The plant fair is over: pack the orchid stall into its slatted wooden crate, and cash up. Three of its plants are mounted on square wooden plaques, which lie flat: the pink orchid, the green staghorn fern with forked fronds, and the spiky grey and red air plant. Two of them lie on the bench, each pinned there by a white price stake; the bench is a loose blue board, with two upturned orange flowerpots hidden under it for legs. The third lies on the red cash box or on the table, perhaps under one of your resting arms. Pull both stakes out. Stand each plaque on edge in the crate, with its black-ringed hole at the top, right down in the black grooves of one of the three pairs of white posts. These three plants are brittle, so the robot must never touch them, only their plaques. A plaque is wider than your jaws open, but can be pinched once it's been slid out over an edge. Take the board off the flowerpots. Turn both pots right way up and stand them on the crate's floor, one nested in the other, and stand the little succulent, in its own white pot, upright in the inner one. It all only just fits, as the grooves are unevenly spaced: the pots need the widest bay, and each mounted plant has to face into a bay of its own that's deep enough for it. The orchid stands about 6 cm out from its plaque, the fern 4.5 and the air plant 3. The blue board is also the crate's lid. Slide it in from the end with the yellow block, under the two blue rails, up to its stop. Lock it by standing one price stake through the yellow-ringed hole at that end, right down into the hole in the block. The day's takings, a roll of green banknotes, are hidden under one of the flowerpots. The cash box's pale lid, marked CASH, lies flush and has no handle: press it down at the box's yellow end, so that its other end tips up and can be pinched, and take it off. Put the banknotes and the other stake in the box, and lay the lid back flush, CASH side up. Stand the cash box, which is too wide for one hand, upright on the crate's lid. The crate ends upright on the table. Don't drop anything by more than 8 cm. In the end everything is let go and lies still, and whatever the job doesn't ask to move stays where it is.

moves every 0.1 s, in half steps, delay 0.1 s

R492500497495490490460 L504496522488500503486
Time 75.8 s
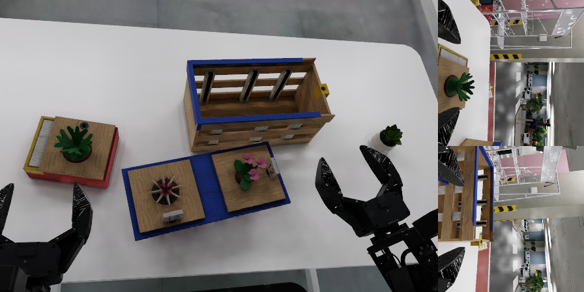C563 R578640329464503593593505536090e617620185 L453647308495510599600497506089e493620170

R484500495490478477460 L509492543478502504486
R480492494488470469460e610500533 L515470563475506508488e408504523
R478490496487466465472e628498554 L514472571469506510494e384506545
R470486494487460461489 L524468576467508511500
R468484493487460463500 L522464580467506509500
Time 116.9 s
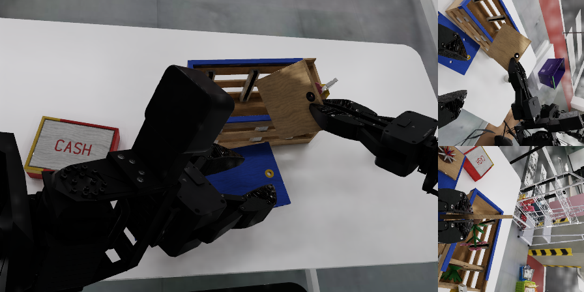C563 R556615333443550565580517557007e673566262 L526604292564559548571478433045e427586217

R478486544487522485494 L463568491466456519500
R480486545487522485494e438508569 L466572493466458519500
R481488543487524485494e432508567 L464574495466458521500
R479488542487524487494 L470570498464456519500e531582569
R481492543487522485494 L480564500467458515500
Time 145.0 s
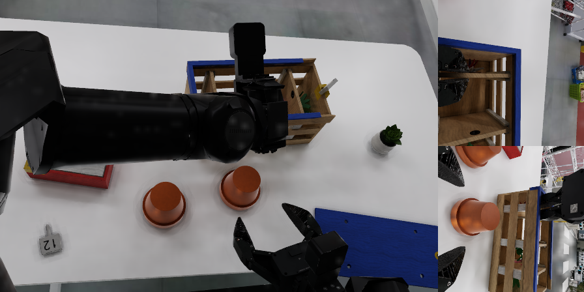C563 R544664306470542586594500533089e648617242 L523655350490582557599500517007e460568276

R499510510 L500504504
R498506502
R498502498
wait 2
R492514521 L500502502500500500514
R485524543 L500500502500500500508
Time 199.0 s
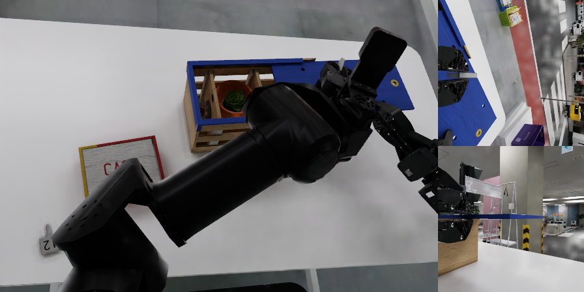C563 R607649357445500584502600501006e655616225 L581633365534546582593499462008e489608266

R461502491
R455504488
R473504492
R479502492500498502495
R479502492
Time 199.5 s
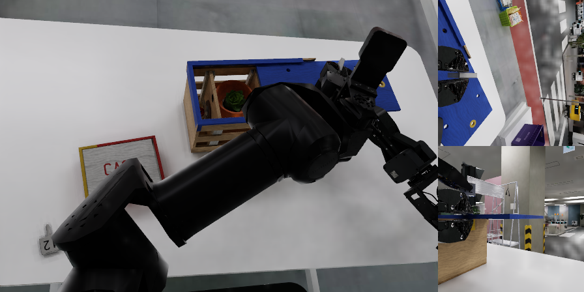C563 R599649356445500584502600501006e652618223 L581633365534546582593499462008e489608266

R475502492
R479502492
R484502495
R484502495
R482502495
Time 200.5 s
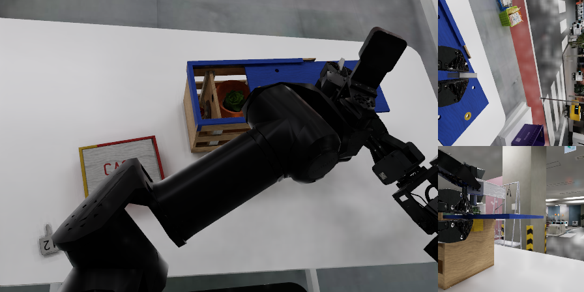C563 R593649354445500583501600501006e650620221 L581633365534546582593499462008e489608266

R496502496
R496502496
R496502498
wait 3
R498500498500500502514
R500500498500500502513
R524500478500500500510
R549498462500498500505
R563500487500490500500
R568498524500486498500
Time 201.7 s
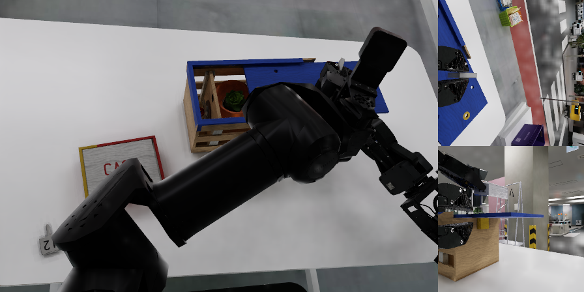C563 R598650348440500580499600500017e653616223 L581633365534546582593499462008e489608266

R573494544500488498500
R567494543500486498500
R567496543500484498500
R569494546502484498500
R553494542502486500482
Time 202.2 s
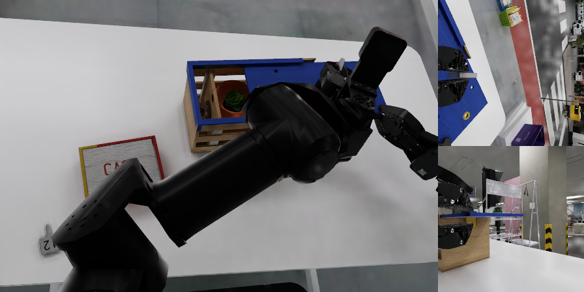C563 R614650357428500569500600500018e659609241 L581633365534546582593499462008e489608266

R537494539500488500482
R520494526500494498488
R509494515
R472498498
R444498494
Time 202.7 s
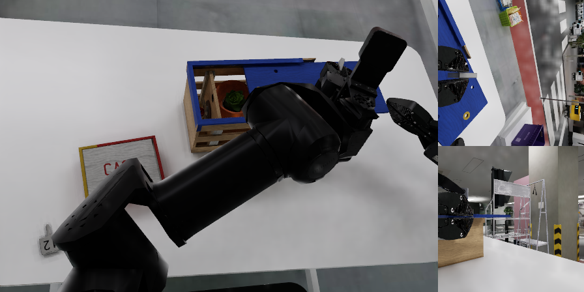C563 R617650361424501565501600499000e657604255 L581633365534546582593499462008e489608266

R454496492
R455494490
R444494494
R452494492
R460496493
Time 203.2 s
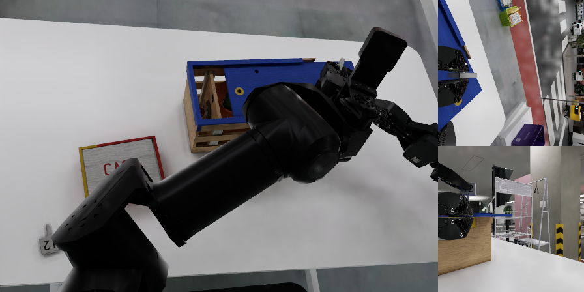C563 R602650359424501565500600499000e656609247 L581633365534546582593499462008e489608266

R462494497
R454494492
R472496496
R480494498
R482494501
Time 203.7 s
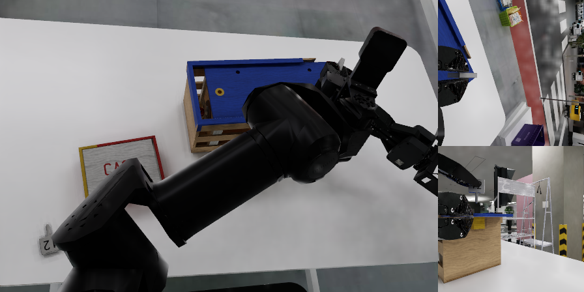C563 R595650358424501565501600499000e654612244 L581633365534546582593499462008e489608266

R480496498
R484496499
R486496499
R492496501
R492496501
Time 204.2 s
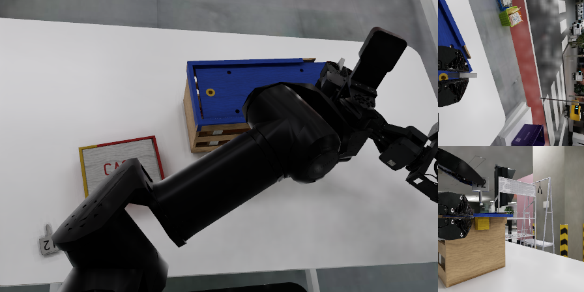C563 R591650357424501565501600499000e653614242 L581633365534546582593499462008e489608266

R490496501
R490496499
R494496502
R496496500
R496496500
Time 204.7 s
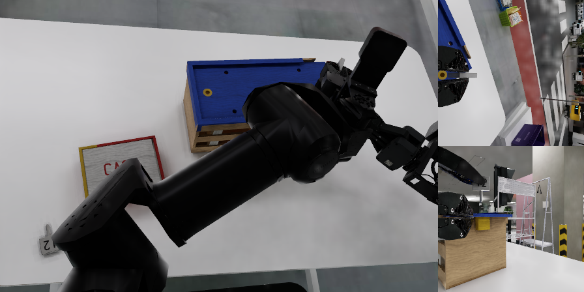C563 R589650357424501566501600500000e653615241 L581633365534546582593499462008e489608266

R496496500
R496496500
R496496500
R496496500
R496496500
R496498500
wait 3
L498508500
L498518500
L498528500502500500493
L496532500
L494530498e490496503
L496522498e489492507
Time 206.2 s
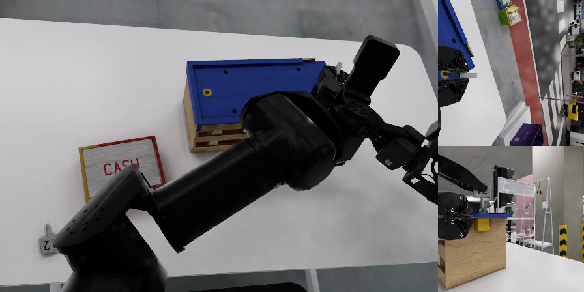C563 R589650357425501566501600500000e653615241 L581637366535545583593498462008e489609265

L496520500
L498522498
L496524498
L496528498
R505498492 L498528498
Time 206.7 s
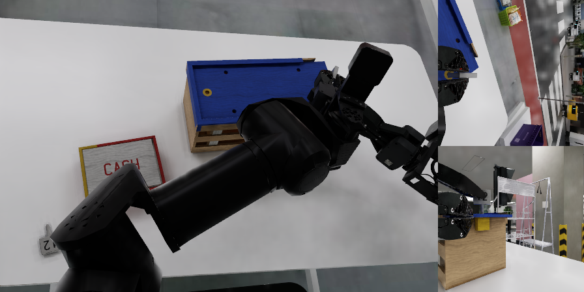C563 R589650357425501566501600500000e653615241 L581640366535544583593499462008e488608266

R511498487 L496530496e494494506
R515498485 L496530494e493490507
R519500489 L496512498
R521502492 L496510500
R525502494 L496510500
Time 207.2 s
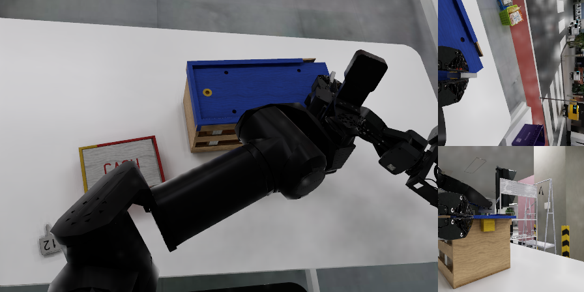C563 R590649353424500564500600500000e654614239 L581644366534545583592499462008e488608266

R524502496 L498510500
R522502500 L498510498
R518500503 L498508498
R514500505 L498504498e496492506
R514500505 L498504498e496492506
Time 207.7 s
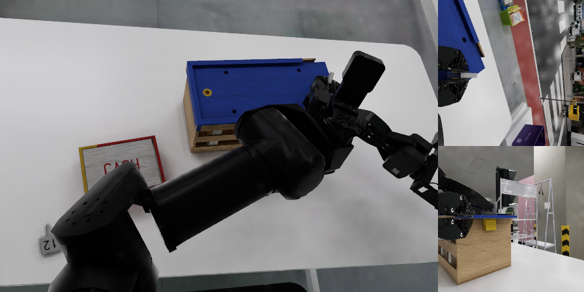C563 R592649352424500564500600500000e655614238 L581644366534545583593499462008e488608266

R514502505 L496506500
R514502505 L498504500
R510502505 L498504500
R508502503 L498504500
R504502500 L498504500
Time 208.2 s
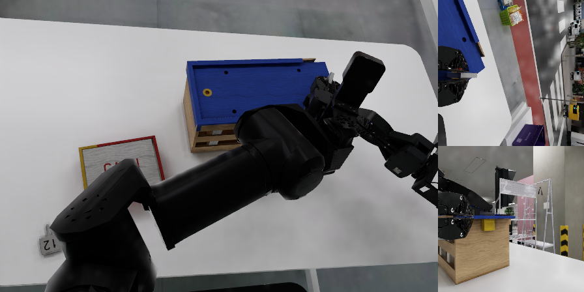C563 R593649352424500565500600500000e656613238 L581644366534545583592499462008e487607267

L498504498
L498504498
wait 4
R495500465 L498502498500500500517
R489500431 L498502498500500500517
R469508417498496498522 L488486475500500500514
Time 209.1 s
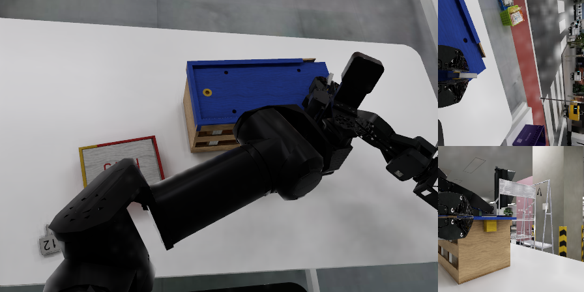C563 R593649349425500566500600500000e656613234 L581646365534545582593499462013e486607266

R454508424498494496522 L482462454502500498506
R443506431500492494519 L465464457504498496478
R439506433500492494509 L452474468504498496477
R433506438500492494500 L442480473504496496484
R430506442500492494500 L438476473506494496500
